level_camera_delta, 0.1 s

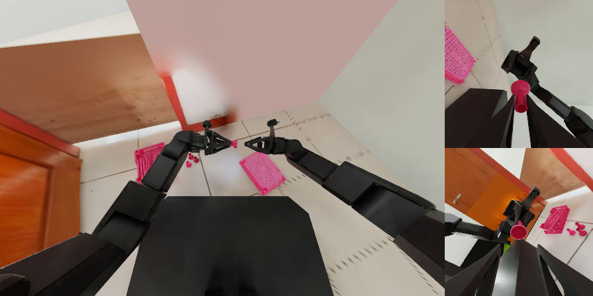R 109 421 261, -100 -9 -1, -8 82 56, 57. L 23 414 259, 100 9 -1, 9 -100 0, 18. Base. Camera 769, 0 87 50, 100 0 0

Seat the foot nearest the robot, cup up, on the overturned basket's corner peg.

R491503502498502496501 L500500500500500500482 B500500500
